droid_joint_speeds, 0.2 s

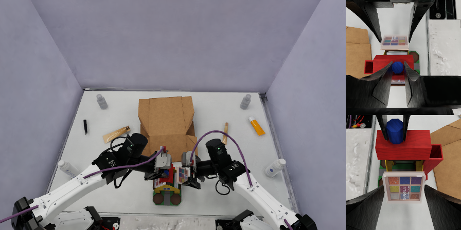R joints 31 66 41 -22 -51 -38, 181 -65 152, 0 89 -46, 100 0 -1, 70. L joints -46 71 59 -28 37 27, 171 3 206, -1 -86 -52, -100 1 1, 20. Camera -86 -35 980, 56 2 -83, 2 -100 -1

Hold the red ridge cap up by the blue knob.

[0.11, 0.06, -0.02, 0.15, 0.07, 0.12, 0.67, 0.00, 0.00, 0.00, 0.00, 0.00, 0.00, 1.00]
